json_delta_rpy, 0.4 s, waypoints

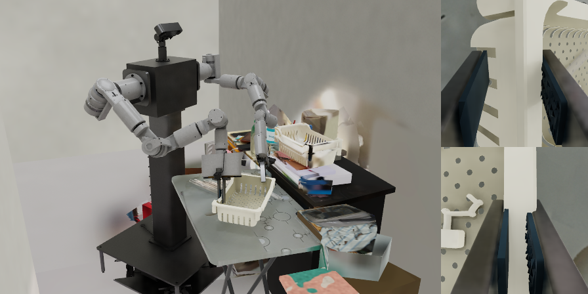R 541 -296 88, 29 -41 -87, -94 -28 -18, 7. L 606 -72 102, 42 -58 -70, 21 -69 69, 28. Camera 1381 -1537 856, -53 78 -34, 83 56 0

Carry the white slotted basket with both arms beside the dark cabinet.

{"right": {"position": {"x": 20.4, "y": 6.8, "z": 8.2}, "rotation": {"roll": 0.0, "pitch": 0.0, "yaw": 5.3}, "grip": 0.04}, "left": {"position": {"x": 0.4, "y": 11.7, "z": 7.5}, "rotation": {"roll": -0.8, "pitch": 1.3, "yaw": 3.6}, "grip": 0.24}}
